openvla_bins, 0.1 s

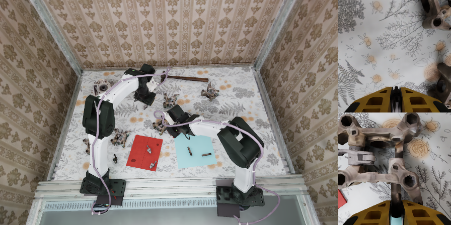R 14 84 1010, -33 15 93, 72 -60 35, 9. L -110 -54 1027, 11 39 91, 87 41 -28, 6. Camera 946, -3 -52 -85

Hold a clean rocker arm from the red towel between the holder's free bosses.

128 128 128 128 128 128 0 128 128 128 128 128 128 0
